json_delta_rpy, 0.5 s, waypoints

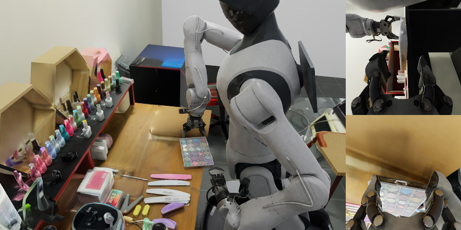R 233 -77 14, 8 1 -100, -86 -50 -7, 96. L 97 157 10, 41 -91 0, 0 0 -100, 59. Camera 88 950 890, 19 -79 -58, -97 -23 0

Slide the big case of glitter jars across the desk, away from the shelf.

{"right": {"position": {"x": -11.9, "y": 12.7, "z": 0.1}, "rotation": {"roll": 0.2, "pitch": 0.1, "yaw": -3.1}}, "left": {"position": {"x": -0.1, "y": 0.3, "z": -0.3}, "rotation": {"roll": 0.1, "pitch": 0.0, "yaw": 0.0}, "grip": 0.50}}
